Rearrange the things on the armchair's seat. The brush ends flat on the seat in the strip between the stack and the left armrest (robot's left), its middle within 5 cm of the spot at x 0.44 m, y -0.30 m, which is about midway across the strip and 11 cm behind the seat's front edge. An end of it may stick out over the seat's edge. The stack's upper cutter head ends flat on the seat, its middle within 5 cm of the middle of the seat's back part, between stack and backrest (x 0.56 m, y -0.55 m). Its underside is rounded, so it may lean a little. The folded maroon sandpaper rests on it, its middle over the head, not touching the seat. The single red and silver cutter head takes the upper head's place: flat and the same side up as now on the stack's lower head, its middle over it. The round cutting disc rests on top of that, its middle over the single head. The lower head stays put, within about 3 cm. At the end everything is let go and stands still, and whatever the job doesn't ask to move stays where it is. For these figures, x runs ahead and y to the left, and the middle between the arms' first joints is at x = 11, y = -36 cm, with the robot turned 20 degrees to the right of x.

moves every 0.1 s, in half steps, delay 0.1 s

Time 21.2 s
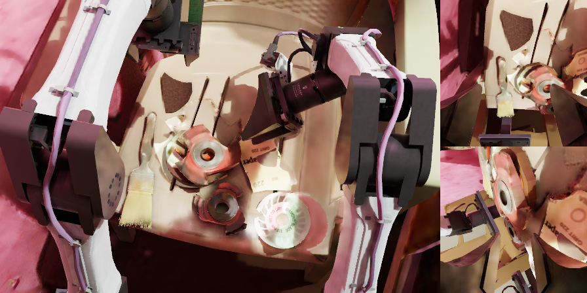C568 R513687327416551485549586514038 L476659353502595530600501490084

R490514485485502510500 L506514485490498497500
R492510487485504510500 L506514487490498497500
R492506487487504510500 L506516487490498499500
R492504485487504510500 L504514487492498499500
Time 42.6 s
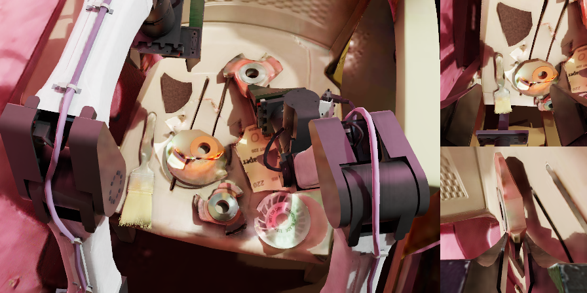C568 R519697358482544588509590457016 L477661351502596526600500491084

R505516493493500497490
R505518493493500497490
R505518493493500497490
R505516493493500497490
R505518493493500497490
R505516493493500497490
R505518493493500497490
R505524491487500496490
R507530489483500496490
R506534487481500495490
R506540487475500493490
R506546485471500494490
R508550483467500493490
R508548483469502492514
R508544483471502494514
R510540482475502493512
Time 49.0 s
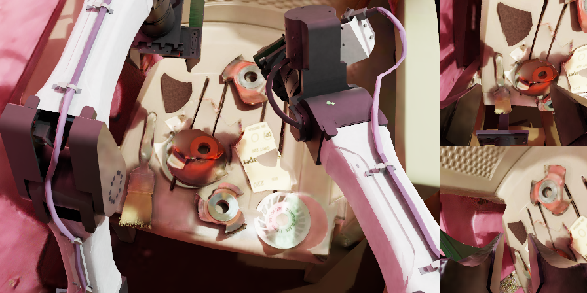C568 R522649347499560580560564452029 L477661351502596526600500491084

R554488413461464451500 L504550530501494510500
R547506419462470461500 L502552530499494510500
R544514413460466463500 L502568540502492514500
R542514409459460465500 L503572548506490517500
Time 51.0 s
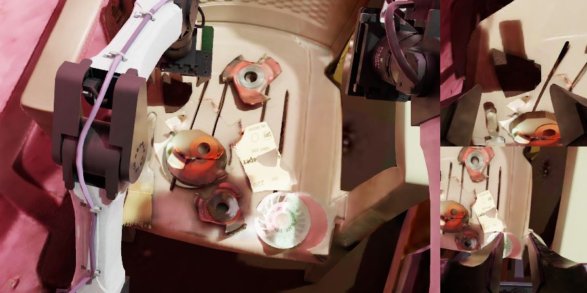C568 R550628325502578563600502494029 L478692362491596525599510496084

R505522437469482496500 L497512507503496504500
R500526441469486498500 L499512506503496504500
R494528446470488500500 L497512507503496504500
R493528449472490502500 L497512507503496504500
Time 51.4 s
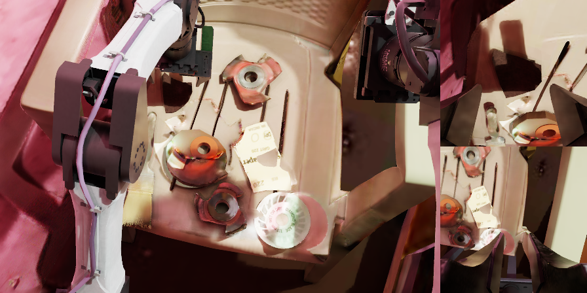C568 R552627323503579562600499497029 L478692362491596525599510496084

R491528451472490502500 L499510506503496504500
R491528451472490502500 L499512508503496504500
R491528451472490502500 L497512507503496504500
R491528451472492502500 L497512507503496504500
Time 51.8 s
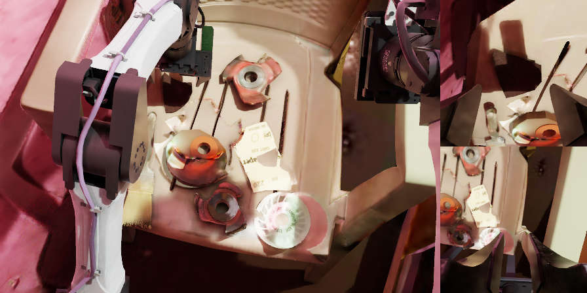C568 R552627323502579562600499498029 L478692362491596525599510496084

R491530451472492502500 L499510506503496504500
R491530453472492504500 L499510506503496504500
R493530452472492504500 L497510507503496504500
R493530452472492502500 L499510508503496504500
R491530453472492502500 L499510506503496504500
R491530453472492502500 L497510507503496504500
R493530452472492502500 L497510507503496504500
R493530452472492502500 L499510506503496504500
R493530452472492502500 L497510507503496504500
R491528453472492502500 L499510506503496504500
R493530452472492502500 L499510508503496504500
R493530452472492502500 L499510506503496504500
R493530452472492502500 L497510508503496504500
R491530453472492502500 L497510508503496504500
R491530453472492502500 L499510506503496504500
R493530452472492502500 L499510508503496504500
R493530452472492502500 L499510508503496504500
R493530452472492502500 L499510506503496504500
R491530453472492502500 L500522512503496504500
R493530452472492502500 L500536516503496504500
R493530452472492502500 L500534516505496503500
R493530452472492502500 L500536516505496503500
R491530453472492502500 L500532514505496503500
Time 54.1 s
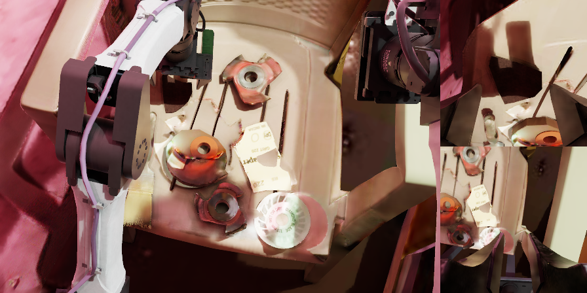C568 R552627323502579562600499498029 L478695362491597524599510496084

R491530453472492502500 L500530514505496503500
R492528455474492504500 L499532510505496503500
R494526456476494503500 L499532508505496503500
R492524457476494503500 L499530508505496503500
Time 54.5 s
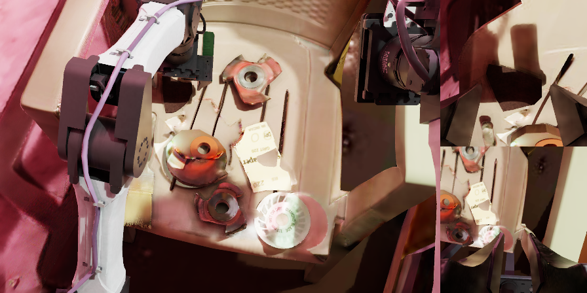C568 R551628322502580560600498499029 L478698363491596525599510496084

R492524457476494503500 L499530510505496503500
R494524456476494503500 L499534510505496503500
R494524456476494503500 L499536508505496503500
R494524458478494503500 L499536508502496502500
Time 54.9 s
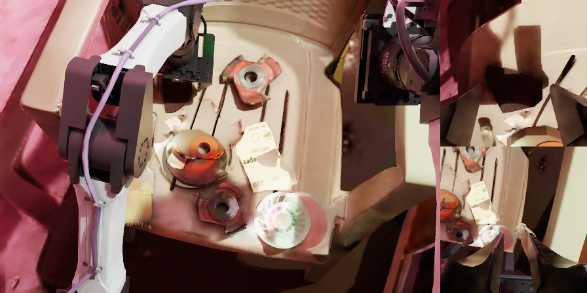C568 R551628322502580560600498499029 L478699363490596525599511496084

R494524458478496503500 L499534508
R494524458478496503500 L501534510502496500464
R494524458478496503500 L503534508502496500464
R494524458478496503500 L503532508502496498479
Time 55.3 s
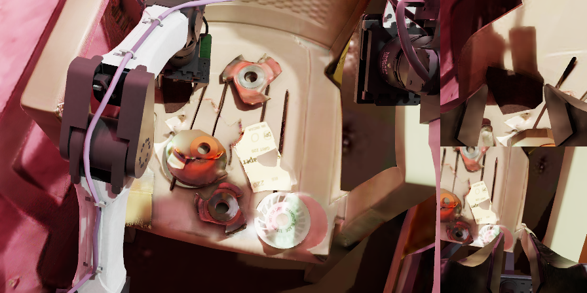C568 R551628322502580560600498500029 L478699363488596526599513496063

R494524458478496503500 L503532506502496498493
R494524460478496503500 L505532505502496498493
R495520464480496503500 L505532503500496498493
R496516472484498502500 L505532503
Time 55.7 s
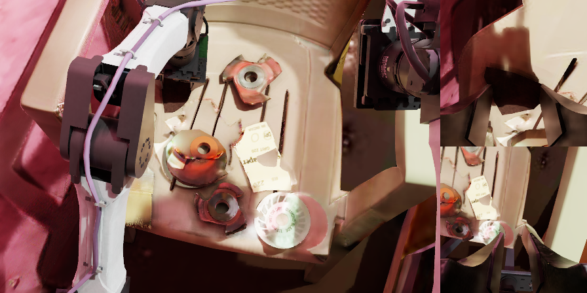C568 R551629320500583557600499501029 L478699363488596526599513496056

R497514478488498502500 L503532506
R497512480488500502500 L505532505
R499510482490500501500 L505532505
R499510482490500501500 L505532505
R499510482490500501500 L503532506
R497510482490500501500 L503532506
R497510482490498501500 L505532503
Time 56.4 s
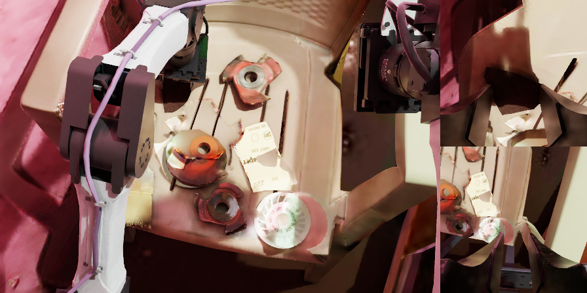C568 R551629319500583555600499501029 L478699363488596526599513496056

R498510484490498501500 L505532505
R498508486492500501500 L505532505
R498508488492500501500 L505532505
R498506488494500501500 L505532505
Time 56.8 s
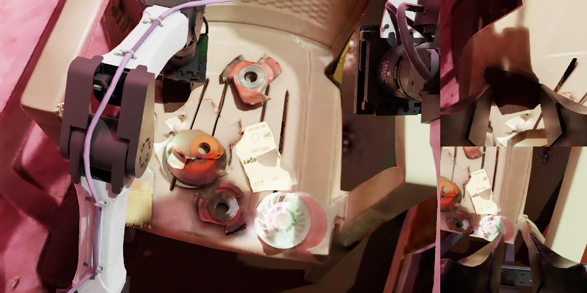C568 R551630318499584554600500502029 L478699363488596526599514496056

R498506488494500501500 L505532505
R499506490494500501500 L503532506
R498506488494500501500 L503532506
R498506488494500501500 L503532506
R498506488494500501500 L505532505
R498506488494500501500 L505532503
R498506488494500501500 L505532505
R499506490494500501500 L505532505
R499506492 L505532505
R499504496 L505532505
L503532506
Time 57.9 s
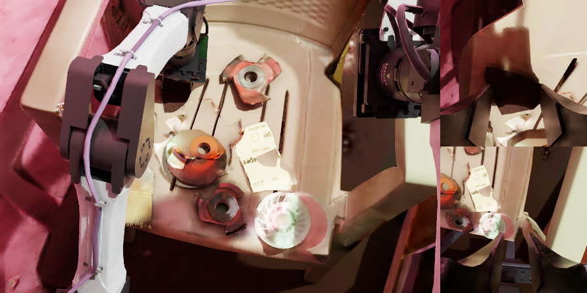C568 R551630317499585553600500502029 L478699363488596526599514496056

L503532506
L505492505
L505452505
L521420507501500496490
L538396509501502494490
L561418503499512490490
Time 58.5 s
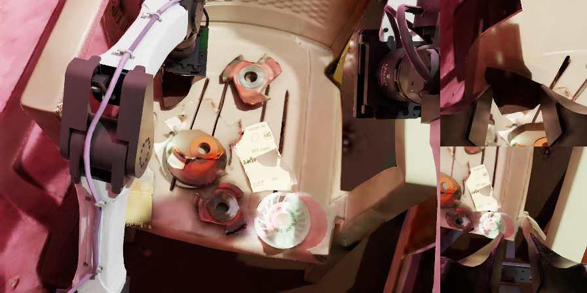C568 R550630317499585552600500502029 L479693366489595528599513496056

L582446496496520486490
L591478487492526485490
L593502487488528486490
L594508493490530485504
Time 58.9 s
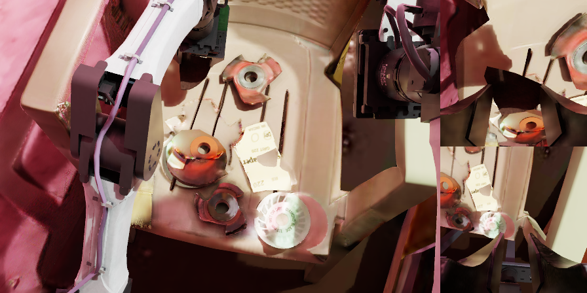C568 R550631317499585552600500502029 L492683367499595530599505486056

L595506501494530485500
L573502500494524489490
L575500501496526488490
L579500501496528486490
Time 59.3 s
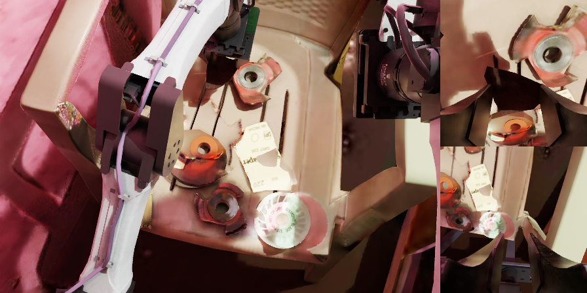C568 R550631317499585552600500502029 L504684368508596528597499475056

L587504502496530484504
L570506496494524489500
L552522495495518491490
L536534495495514495490
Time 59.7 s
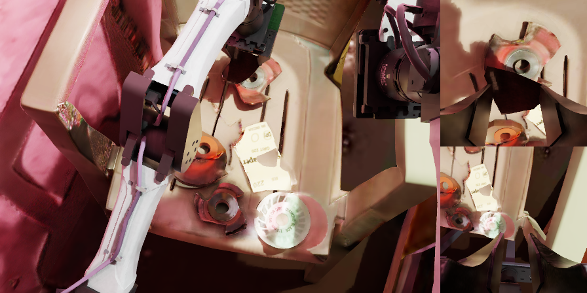C568 R550631317499585552600500502029 L516684370518595526593493464056

L529540504499510494504
L529544506499510496500
L530540510501508496490
L526536510501508496490
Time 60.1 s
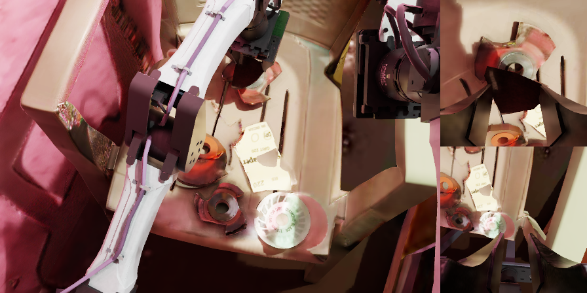C568 R550631317499585552600500502029 L518688369519595524592491462056

L522530511503506495504
L520522513503506495500
L518524512503506495490
L516526510502506498490
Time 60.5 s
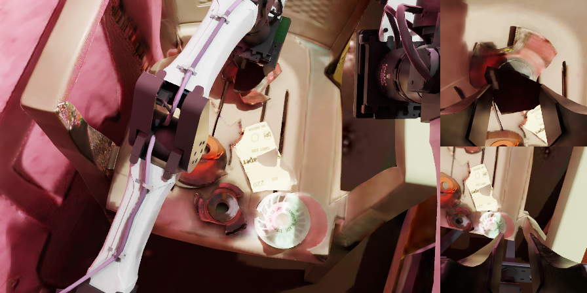C568 R550631317499585552600500502029 L519692369519596522592491461055

L516522510502504498504
L516522510
L516514510503504495521
L516504510505504495521
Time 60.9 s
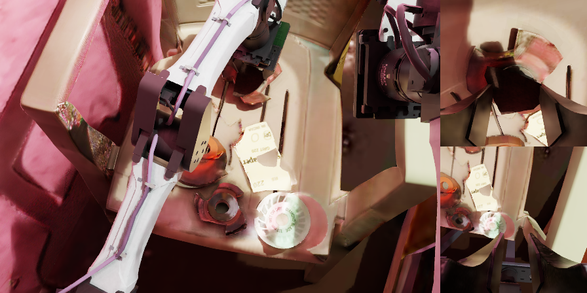C568 R550631317499585552600500502029 L519696369518596521592491461058

L518500510505504495515
L515500508505504495500
L515500508505504495500
L515500508505504495500
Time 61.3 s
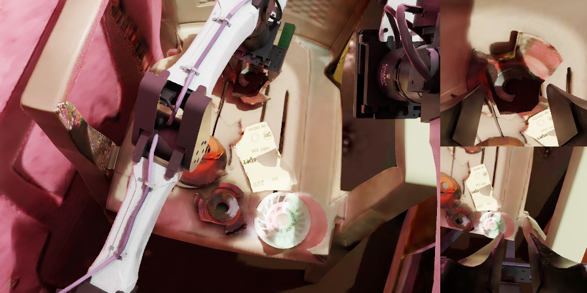C568 R550631317499585552600500502029 L519697369518596521592491461076

L515498508505504495500
L515496506505504495500
L515496506503504495500
L513494504504504497500
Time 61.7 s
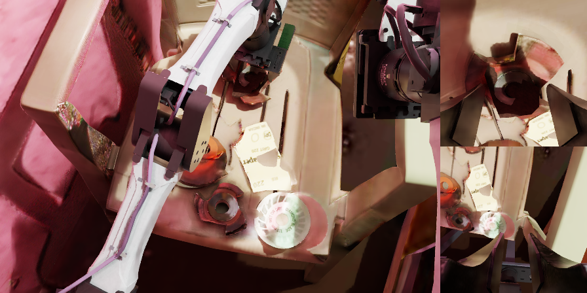C568 R550631317499585552600500502029 L519697370519596521592491461076

L513492504504504497500
L513492504504504497500
L511492505504504497500
L513492504504504497500
L511492505504504497500
L511492505504504497500
L513492504504504497500
L513492504504504497500
L513492504504504497500
L513492504504504497500
L513492504504504497500
L511494505
L505498503
hold
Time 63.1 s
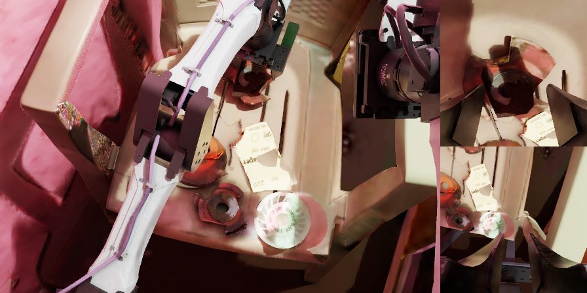C568 R550631317499585552600500502029 L521695370520595523591491459076

L496506501
L498506500
L498506500
L496506501
L496508499
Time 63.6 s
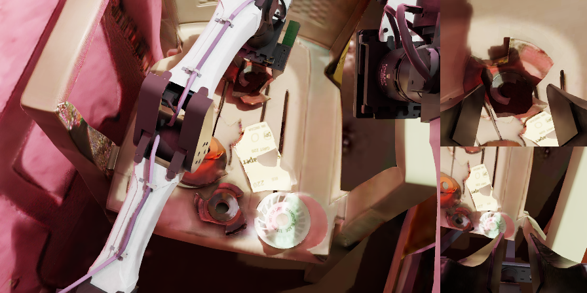C568 R550631317499585552600500502029 L521695371520595524591491459076

L496510499
L496510499
L488474488
L479440477
L468420446494492501511
L458398419492486503511
L460402407494478501507
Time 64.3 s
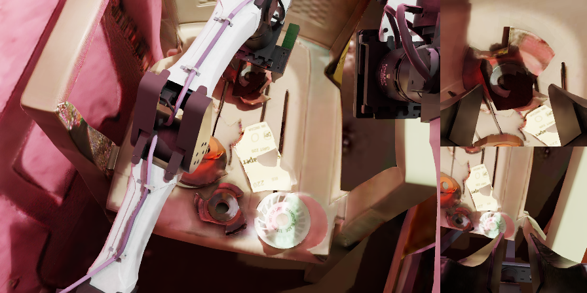C568 R550631317499585552600500502029 L519693366518596519591491459083

L470416415498472500500
L474450417496468503500
L477474421495468505500
L475482421495466507500
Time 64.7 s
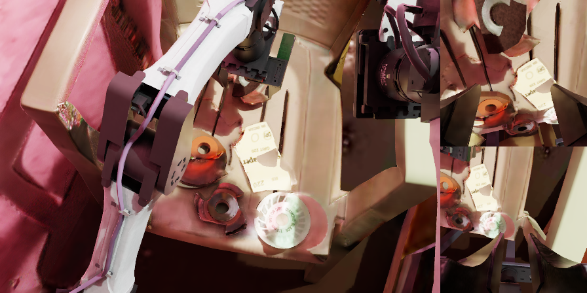C568 R550631317499585552600500502029 L514683348515598513595489469086

L471476423497464507500
L471468423501464506500
L469466424501464506500
L469470422499464506500
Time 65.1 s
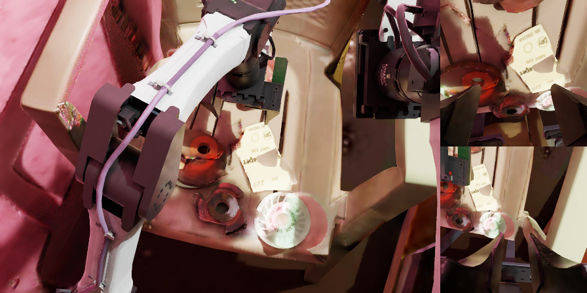C568 R550631317499585552600500502029 L511681334510599508598491482086

L469476422499464506500
L466480418497464508500
L466482416495464509500
L466480416495464509500
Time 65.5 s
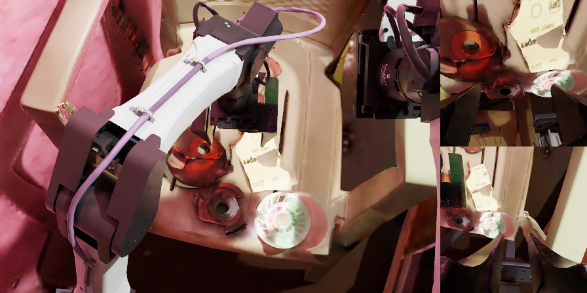C568 R550631317499585552600500502029 L508680322508600506599493493086

L463482412495464509500
L461484409493464511500
L459502409492464511500
L460516415490466514500
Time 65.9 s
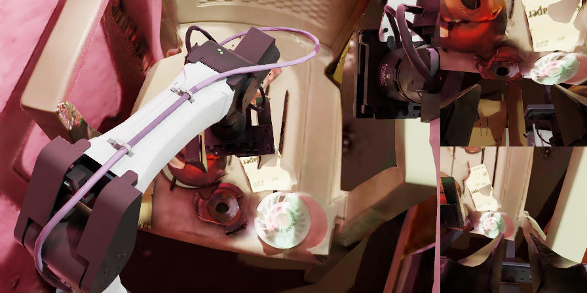C568 R550631317499585552600500502029 L505678308506600503600494507086

L461528423490468514500
L471518452495474511500
L478520475501482506500
L485522492505486503500
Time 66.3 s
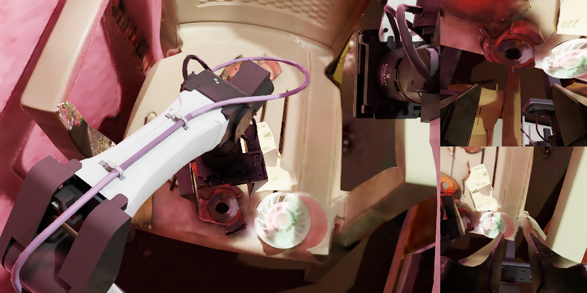C568 R550631317499585552600500502029 L502682299501600496599499516086

L485528494507490503500
L485526494505490503500
L487522496507492503500
L488520498505492503500
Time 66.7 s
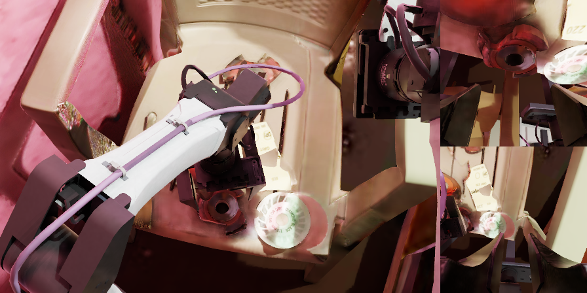C568 R550631317499585552600500502029 L501686298502600497598499518086

L487520496505492505500
L485522494503492506500
L483524492503494506500
L483520492501494506500
